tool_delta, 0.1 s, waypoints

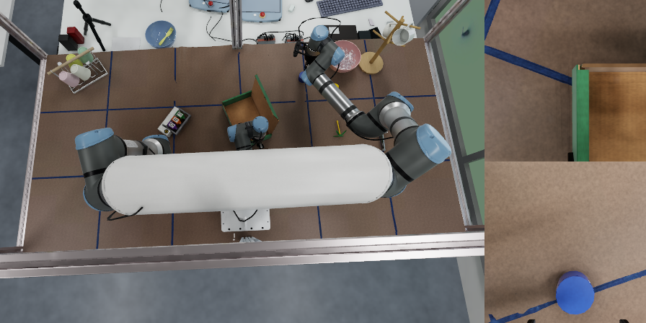R 358 1509 910, 1 100 0, 30 0 96, 80. L 68 1592 499, -3 100 4, -39 -4 92, 10. Camera 1628, -1 97 23, 100 1 0

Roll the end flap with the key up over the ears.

R500501499500500500499 L436534498502501440490
